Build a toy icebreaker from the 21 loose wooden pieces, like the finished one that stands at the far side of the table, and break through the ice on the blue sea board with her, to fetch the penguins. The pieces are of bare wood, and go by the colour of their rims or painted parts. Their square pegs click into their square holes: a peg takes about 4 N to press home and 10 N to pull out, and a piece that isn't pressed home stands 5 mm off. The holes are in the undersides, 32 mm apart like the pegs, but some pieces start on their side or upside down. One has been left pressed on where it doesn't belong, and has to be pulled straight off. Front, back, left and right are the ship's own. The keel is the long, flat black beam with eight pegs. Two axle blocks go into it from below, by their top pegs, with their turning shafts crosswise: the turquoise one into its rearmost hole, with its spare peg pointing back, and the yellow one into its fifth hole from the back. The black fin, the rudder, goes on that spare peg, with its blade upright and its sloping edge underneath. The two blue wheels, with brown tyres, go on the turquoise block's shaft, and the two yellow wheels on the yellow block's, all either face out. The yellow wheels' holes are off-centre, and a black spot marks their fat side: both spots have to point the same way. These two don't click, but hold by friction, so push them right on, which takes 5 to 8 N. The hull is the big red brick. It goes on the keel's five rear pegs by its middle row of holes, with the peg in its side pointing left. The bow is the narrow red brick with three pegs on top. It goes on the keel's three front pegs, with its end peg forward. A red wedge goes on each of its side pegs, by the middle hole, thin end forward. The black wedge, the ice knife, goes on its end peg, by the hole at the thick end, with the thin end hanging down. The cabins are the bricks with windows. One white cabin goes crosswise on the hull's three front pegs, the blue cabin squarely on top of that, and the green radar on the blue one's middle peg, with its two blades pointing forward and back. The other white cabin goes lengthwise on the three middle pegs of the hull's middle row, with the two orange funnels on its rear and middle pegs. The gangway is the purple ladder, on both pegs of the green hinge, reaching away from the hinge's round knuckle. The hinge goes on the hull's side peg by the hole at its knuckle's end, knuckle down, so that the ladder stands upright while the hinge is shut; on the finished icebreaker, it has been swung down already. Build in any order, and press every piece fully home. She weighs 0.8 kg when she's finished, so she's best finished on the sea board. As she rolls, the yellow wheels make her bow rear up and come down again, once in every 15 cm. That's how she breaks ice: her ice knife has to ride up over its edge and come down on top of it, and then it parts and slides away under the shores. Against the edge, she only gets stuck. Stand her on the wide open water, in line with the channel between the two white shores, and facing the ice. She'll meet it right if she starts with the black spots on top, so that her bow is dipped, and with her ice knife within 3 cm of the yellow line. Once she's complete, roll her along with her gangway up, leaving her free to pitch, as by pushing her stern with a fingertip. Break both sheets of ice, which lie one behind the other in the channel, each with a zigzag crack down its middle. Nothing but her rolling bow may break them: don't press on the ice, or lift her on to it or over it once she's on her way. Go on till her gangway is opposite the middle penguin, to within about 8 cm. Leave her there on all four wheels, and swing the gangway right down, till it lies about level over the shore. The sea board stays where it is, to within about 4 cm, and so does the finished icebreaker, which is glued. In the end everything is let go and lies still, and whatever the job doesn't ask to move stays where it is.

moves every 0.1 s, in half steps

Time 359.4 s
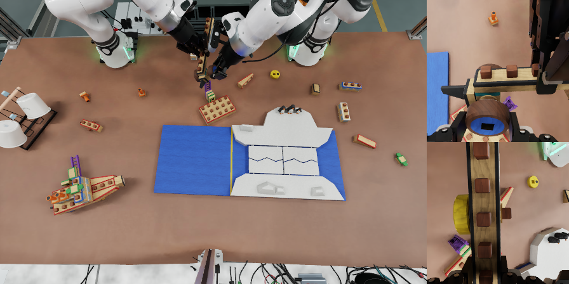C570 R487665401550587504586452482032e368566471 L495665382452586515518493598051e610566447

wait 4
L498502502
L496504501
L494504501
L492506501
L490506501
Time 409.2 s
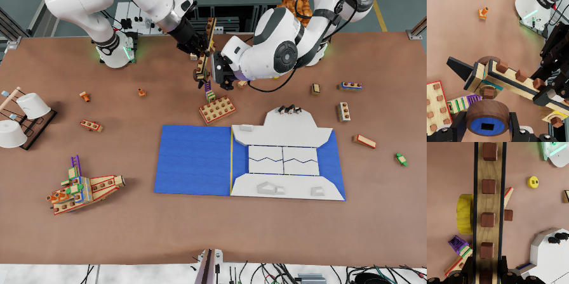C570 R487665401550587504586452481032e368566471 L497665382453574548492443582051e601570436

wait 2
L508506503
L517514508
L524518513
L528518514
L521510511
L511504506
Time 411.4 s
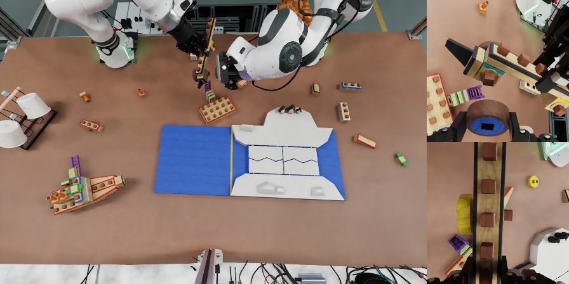C570 R487664401550587504586452482032e368566471 L501667384453574547493443582051e603569438

L454482482500498502490
L450488483
L451498485
L459506489
L465510487506496499490
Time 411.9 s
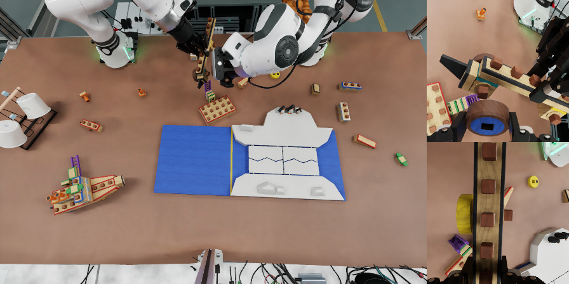C570 R487664401550587504586452482032e368566471 L498665384452575546494445583051e602569438

L472510486506496499490
L474508484506496499490
L474506484506496499490
L474504484506496499490
L476504487506498499490
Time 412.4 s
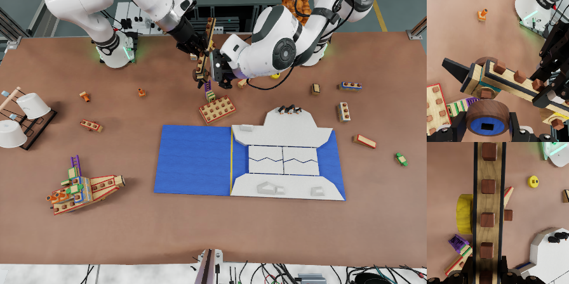C570 R487664401550587504586452482032e368566471 L496665383452574546493444583051e601570437

L483504490
L490500497
L500496502
L505494505
L507492505
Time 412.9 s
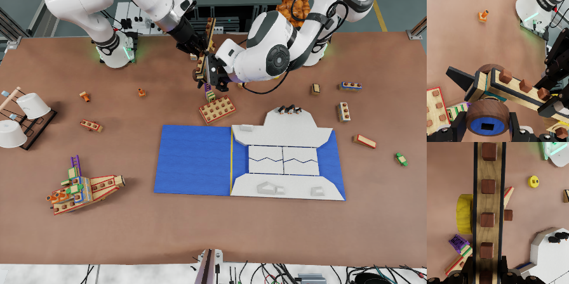C570 R486665401549587504586452482032e368566471 L493667381452574548493443582051e598572434

L508494503
L508494503
L508496501
L506496503
L506496503
L505496505
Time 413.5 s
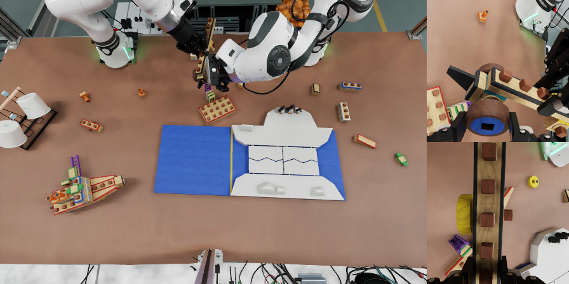C570 R487665401550587504586452482032e368566471 L493666381452574548493442581051e598572434

L503496504
L503498504
L503500504
L505502505
L503504504
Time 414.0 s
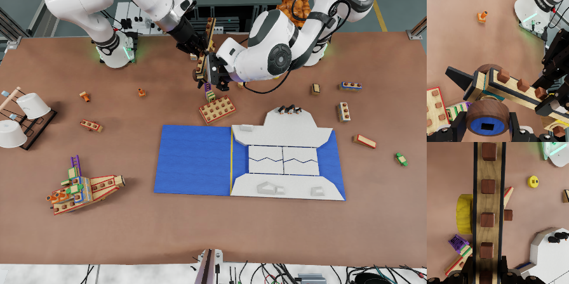C570 R487664401550587504586452482032e368566471 L494666381452573548493442581051e598571435

L504504503
hold
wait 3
L498502500
L496504501496500499490
L494504503
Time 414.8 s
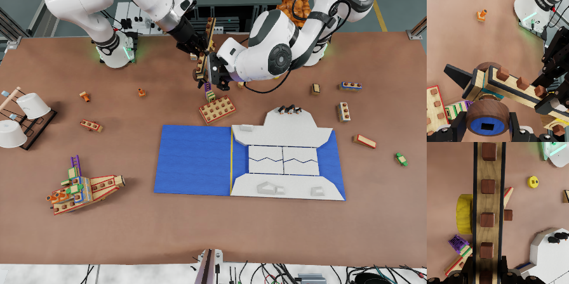C570 R487664401550587504586452482032e368566471 L494666382452573548493442581051e599571435

L492506503
L490508503
L488510500
L488510500
L486510500
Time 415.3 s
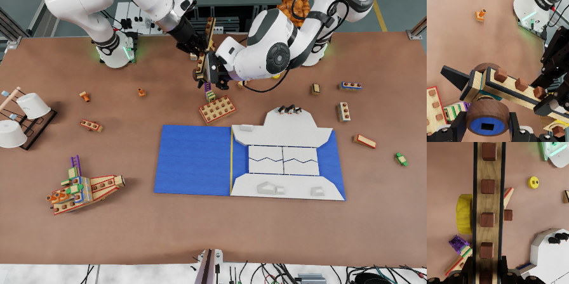C570 R487665402549587504586452482032e368566471 L493666383452574548493442581051e599571435

L486510498
L486510498
L486508498
L486508498
L486508498
L486508498
R504498499 L488508500
R506496499 L490506501
R506496499 L492504501
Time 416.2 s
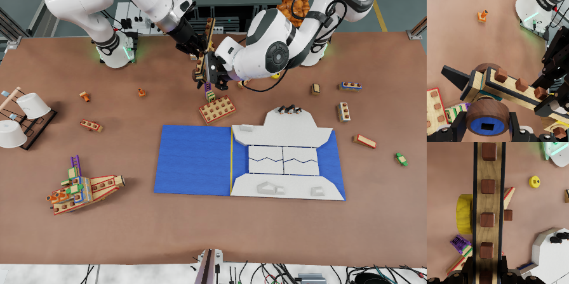C570 R486665401549587504586452481032e368566471 L493667383452574547493443582051e598571435

R506494499 L492504501
R508494499 L492502499
R508494499 L492502499
R508494499 L492502499
R508494499 L492502499
R508494499 L492502499
R508494499 L492502499
R508494499 L492502499
R508494499 L492502499
R508494499 L492502499
R508494499 L500498498
R508494499 L506496497
R508494499 L512492498
R508494499 L519490496
R508494499 L523486495
R506496499 L525486495
R506498501 L529486496
L531486496
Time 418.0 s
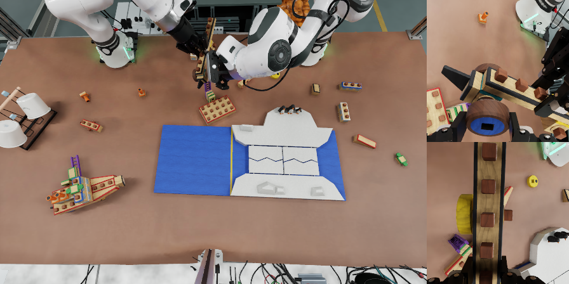C570 R487664401550587504586452481032e368566471 L493666382451574546493444582051e599571436

L531488498
R499504504 L529490498
R497506504 L527492497
R496506501 L525494497
R496506501 L525494497
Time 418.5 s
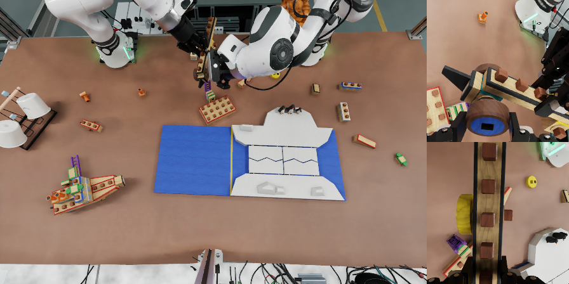C570 R488663401550586503585451482032e368566471 L494665382451574546493444582051e600570436

R496508501 L525494497
R492510499 L521494497
R488512496 L516494500
R489514494 L510496501
R489514494 L506498503
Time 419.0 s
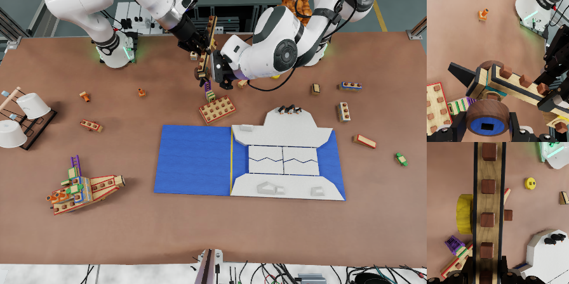C570 R488663402550586504585451483032e368566471 L497664382452574547493443582051e601570436

R489512494
R491508495
R493504495
R496500497
hold
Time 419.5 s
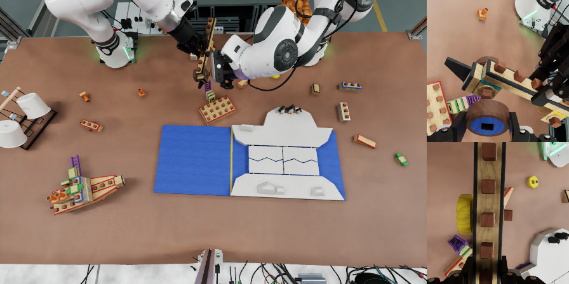C570 R487665401550587504586452481032e368566471 L497664382452574547493443582051e601570436

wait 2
L508506503
L517514508
L525518509
L527520510
L520514503
L510508497
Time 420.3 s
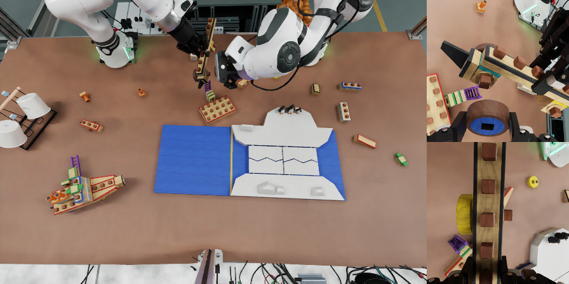C570 R487665401550587504586452481032e368566471 L501667385453574549492442581051e603569437

L503504494
L499502492
L497504492
L499504494
L499502496
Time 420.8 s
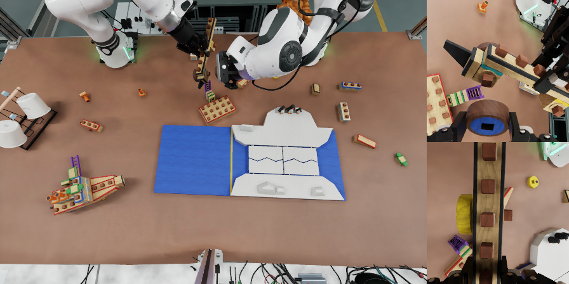C570 R487665401550587504586452481032e368566471 L502667384453574547493443582051e603569438

hold
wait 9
L490494497
L483490492
L469486488
L456482484
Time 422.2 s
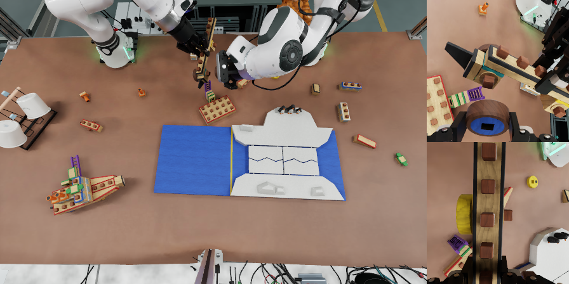C570 R487664401550587504586452482032e368566471 L501667383452574547493444582051e603569438

L451488485
L451498489
L461506491
L467512490
L471512488504496499490
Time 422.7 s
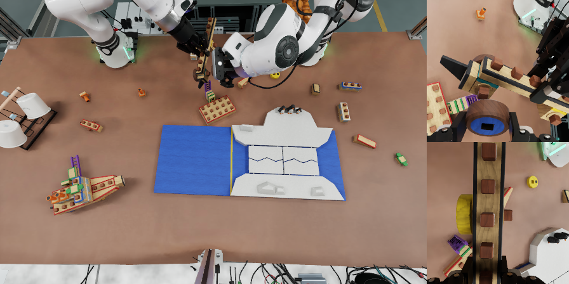C570 R487664401550587504586452482032e368566471 L498665383452575546494445583051e602569438

L474510486504496499490
L473508488
L473506488
L475506489
L481506491
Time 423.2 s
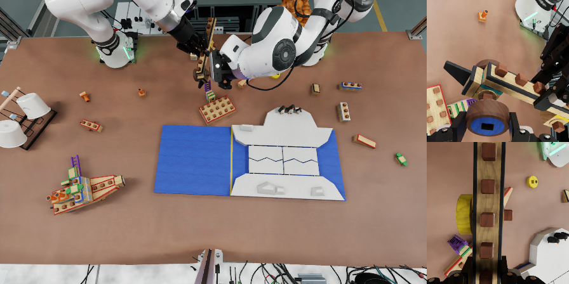C570 R487664401550587504586452481032e368566471 L495666382451574546493444583051e601570436

L488504496
hold
L504496503
L505492505
L507492505
L507494505
L507494505
L507494505
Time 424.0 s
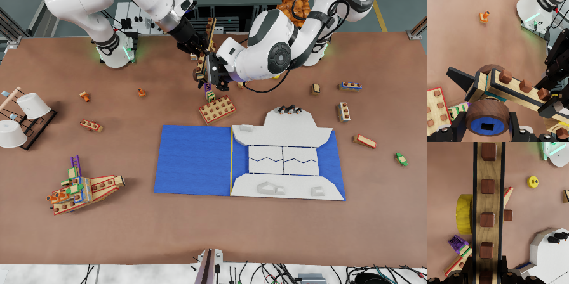C570 R487664401550587504586452481032e368566471 L494666381452574547493444582051e599571435

L507494505
L508494503
L508494503
L506498501
L506500501
